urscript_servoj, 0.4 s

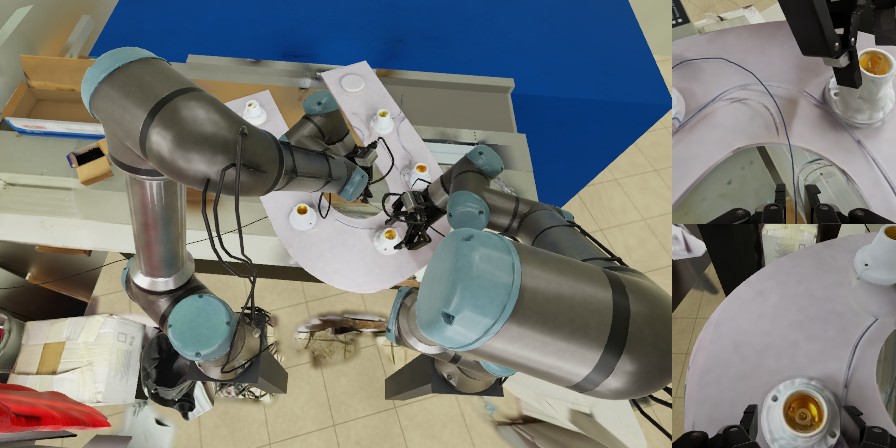R joints 73 -101 144 -115 -65 52, 288 -111 60, -15 48 -87, 96 30 0, 67. L joints 52 -68 119 -145 -120 -98, 414 -40 37, -26 -43 -87, -86 51 0, 17. Camera -144 39 942, 46 0 -89, 5 -100 2
servoj([1.2786, -1.7580, 2.5074, -2.0077, -1.1426, 0.9124]) # right
rq_move(61) # right
servoj([0.9129, -1.1821, 2.0745, -2.5317, -2.0908, -1.7063]) # left
rq_move(204) # left

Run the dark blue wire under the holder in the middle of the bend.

servoj([1.2864, -1.7433, 2.5160, -2.0359, -1.1379, 0.9228]) # right
rq_move(63) # right
servoj([0.9100, -1.1677, 2.0762, -2.5451, -2.0910, -1.7089]) # left
rq_move(203) # left
